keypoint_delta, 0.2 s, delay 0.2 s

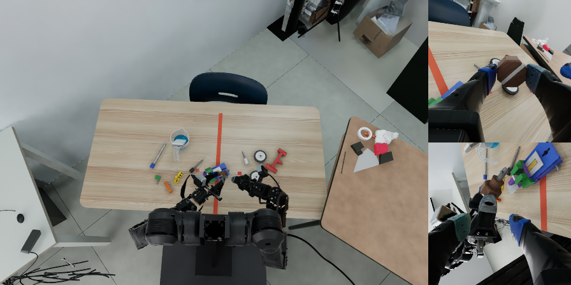R 84 1101 236, -72 56 41, 54 82 -17, 44. L 19 1142 268, 71 6 71, 66 -42 -62, 31. Camera 1324, -1 94 35, 100 1 0

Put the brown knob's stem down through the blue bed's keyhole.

R515497499507512506525511515 L510476519469584513506556470
